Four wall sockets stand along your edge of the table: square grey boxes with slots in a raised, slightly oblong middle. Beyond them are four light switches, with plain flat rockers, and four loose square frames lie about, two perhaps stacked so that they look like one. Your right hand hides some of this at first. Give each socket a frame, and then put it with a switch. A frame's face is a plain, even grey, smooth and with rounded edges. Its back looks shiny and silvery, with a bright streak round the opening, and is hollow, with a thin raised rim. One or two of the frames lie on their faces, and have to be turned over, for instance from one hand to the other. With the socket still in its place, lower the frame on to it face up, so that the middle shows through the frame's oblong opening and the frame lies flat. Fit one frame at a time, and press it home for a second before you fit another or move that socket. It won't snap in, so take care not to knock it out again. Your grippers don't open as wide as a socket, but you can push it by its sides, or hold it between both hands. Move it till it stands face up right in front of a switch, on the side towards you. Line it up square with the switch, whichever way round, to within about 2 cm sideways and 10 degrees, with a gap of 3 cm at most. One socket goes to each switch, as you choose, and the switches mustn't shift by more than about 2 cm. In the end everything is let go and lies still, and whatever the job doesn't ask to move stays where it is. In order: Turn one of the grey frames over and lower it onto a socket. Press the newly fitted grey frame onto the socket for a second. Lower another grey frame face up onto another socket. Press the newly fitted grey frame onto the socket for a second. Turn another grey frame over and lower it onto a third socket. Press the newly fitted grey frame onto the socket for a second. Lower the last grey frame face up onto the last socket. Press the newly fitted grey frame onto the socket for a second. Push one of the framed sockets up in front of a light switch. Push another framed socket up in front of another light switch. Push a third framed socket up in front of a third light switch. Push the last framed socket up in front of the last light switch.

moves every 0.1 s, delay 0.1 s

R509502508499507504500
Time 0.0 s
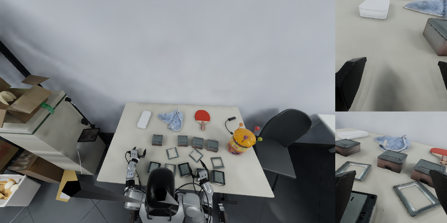C549 R545732331464498593593489535082e545726245 L443749367523520595597494478082e440734279

R518504517498513508500
R525506523496518511500
R528507523495519511500
R529508523495520511500
R529508523496520511500
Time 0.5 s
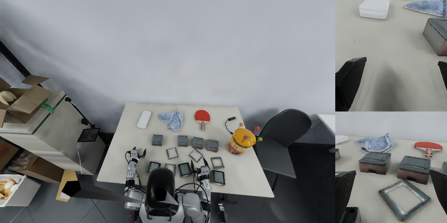C549 R553733338484497599599501516082e544729249 L443749367523520595597494478082e440734279

R528509522495519511500
R527510521494519511500
R524513519493519512500
R522515518492518512500
R518516517491517512500
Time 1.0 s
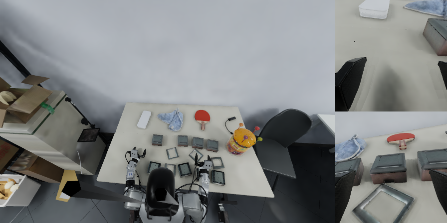C549 R564736348513503599597518487082e542732258 L443749367523520595597494478082e440734279

R516516516490516512500
R511516515489516512500
R509515514488515512500
R503513513487514512500
R500511512486513511500
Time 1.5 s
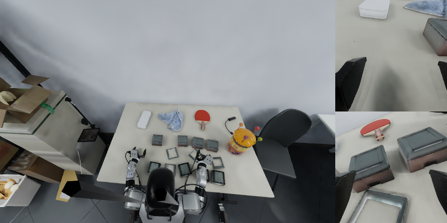C549 R570742354534521592586532460082e540734269 L443749367523520595597494478082e440734279

R494507511484512511500
R490503510483510510500
R484501509481508509500
R480501507480507508500
R475502505479504505500
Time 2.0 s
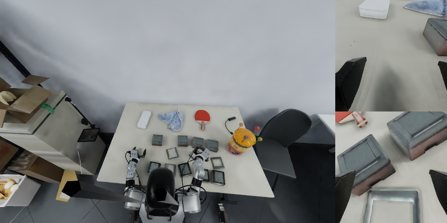C549 R567744359544548576572533438082e536733283 L443749367523520595597494478082e440734279

R472504503478503503500
R472505501479500499500
R474505501482498498500
R479504501485497496500
R485500502491497497500
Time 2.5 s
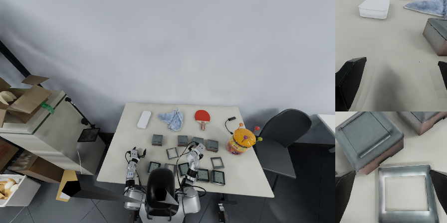C549 R557746359544569557567516428082e530728295 L443749367523520595597494478082e440734279

R488499502493497497500
R489497503494498497500
R487497504494497497500
R488497504495497497500
R489497504495497496500
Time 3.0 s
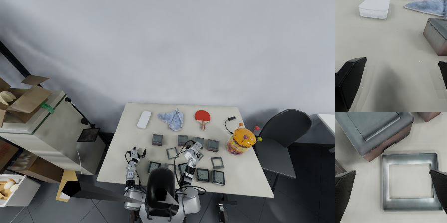C549 R553748359543575549569508428082e527726298 L443749367523520595597494478082e440734279

R488496504495498496500
R489495505496498497500
R492493505498497497500
R495493505500498497500
R496492505501498498500
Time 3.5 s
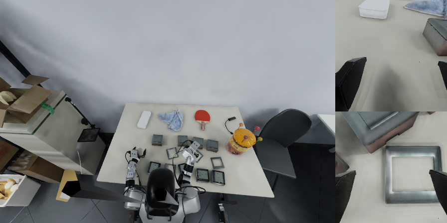C549 R550750359544578544569501428082e526724300 L443749367523520595597494478082e440734279

R496492505501498498500
R496492506502498498500
R497494504
R498496503
R499497502
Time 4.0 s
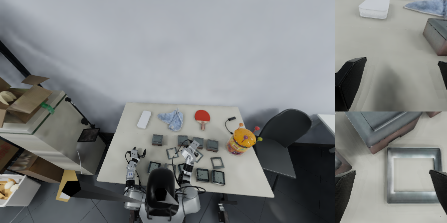C549 R550748359545577545570500429082e525724301 L443749367523520595597494478082e440734279

R499498501
hold
hold
hold
hold
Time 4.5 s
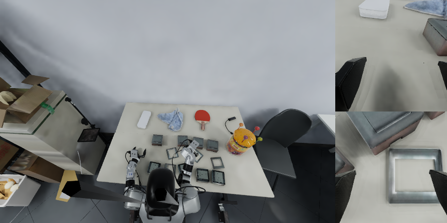C549 R549748360545577546571501429082e525724301 L443749367523520595597494478082e440734279

hold
R501505501498501502479
R501509501497501503479
R502513500495502504467
R504514500495502504478
R503514500497502503476
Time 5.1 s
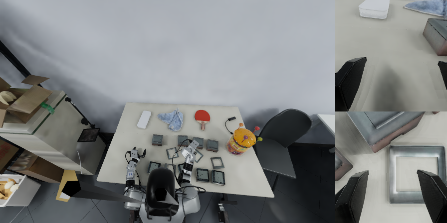C549 R549750360543580542570500429048e526723301 L443749367523520595597494478082e440734279

R503515500498502502486
R502513499499502502492
R502512498
R503508498
R503508499
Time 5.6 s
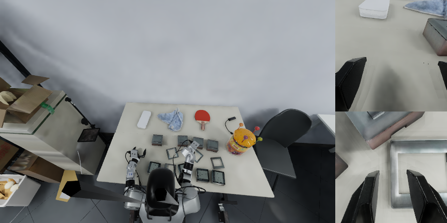C549 R549755360541582540569502427029e526723302 L443749367523520595597494478082e440734279

R503509499
R503511499
R503508499
R503504498
R503502498499500500478
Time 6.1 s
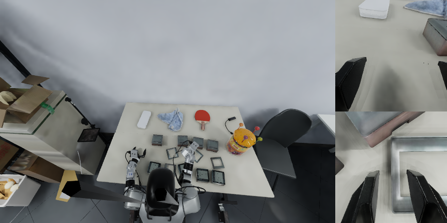C549 R549758361541582540569502427029e527723301 L443749367523520595597494478082e440734279

R503502498499500500478
R503502498499500500489
R503502498
R502502498
R501502499
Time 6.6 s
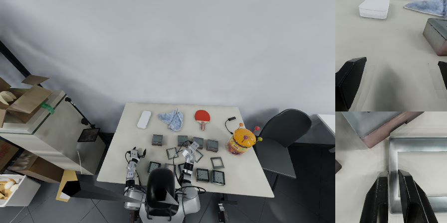C549 R550758360541582540569501427009e527724301 L443749367523520595597494478082e440734279

R501501499
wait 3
R497496496 L511493499499505494492
R495490492 L522485498499511488492
R491485491504496504500 L531478497499515483486
R487481495510491509500 L532477496499515482490
R487481498514488512500 L533476496498515481486
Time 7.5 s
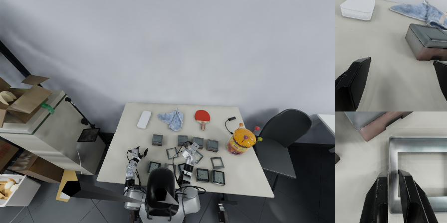C549 R549756357538583541570503429009e526725299 L450745366537518591592482467068e440734279

R485481500515487514500 L532476496498516481491
R485481501516486515500 L532476496498516482486
R485481501516486515500 L531476496499516482491
R486482500516485515500 L531476495499515482486
R486482500516486515500e520507487 L531476495498515481491
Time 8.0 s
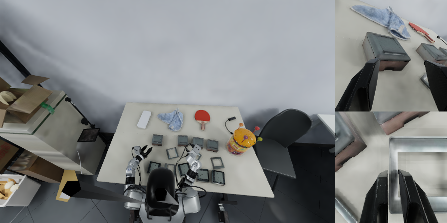C549 R544750356514577562578529445009e528729294 L464736365560509580575458448047e440733283

R486481500516486515500e523507484 L532477495498515481488
R483480501516485515500 L532476495498516481492
R479478501517484516500 L532477495498516481492
R482479499516485515500 L532479495497517481495
R484479498516486515500 L533478494497517481500
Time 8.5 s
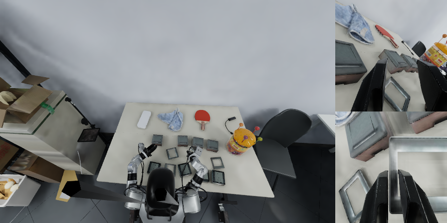C549 R539744355486562577579554471009e537731287 L477726363576493564548440436031e443732288

R486478498515487515500e523500482 L532479494497516481500
R486478497515487515500e524499481 L533478494497516481500
R484476498516487516500 L533478495497517481500
R480476497516486518500 L532477495498517481500
R486477497515487516500 L532478494497517481500
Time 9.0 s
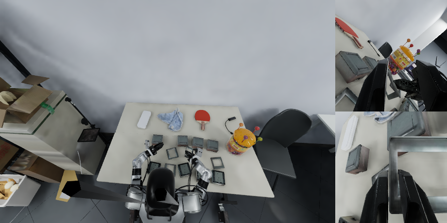C549 R532736354459539582569572501009e544731281 L490716361585473546515429432030e448731295

R488479496514488514500 L521486495498511487500
R488478495514488514500 L510493497499506494500
R488477495514488514500 L503497498
R488477495514488514500 L503497499
R487476494514488515500 L502497499
